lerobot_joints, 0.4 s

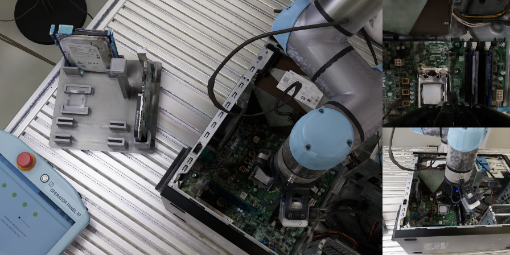R joints 67 -80 125 -135 -90 -21, 469 -52 45, 0 0 -100, 5 100 0, 0. Camera 710 -107 951, -26 -16 -95, -51 86 0
{"j1.pos": 67.5, "j2.pos": -80.2, "j3.pos": 124.7, "j4.pos": -134.8, "j5.pos": -89.7, "j6.pos": -20.5, "grip.pos": 0}

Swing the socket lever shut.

{"j1.pos": 67.6, "j2.pos": -79.6, "j3.pos": 124.7, "j4.pos": -135.4, "j5.pos": -89.6, "j6.pos": -20.3, "grip.pos": 0}
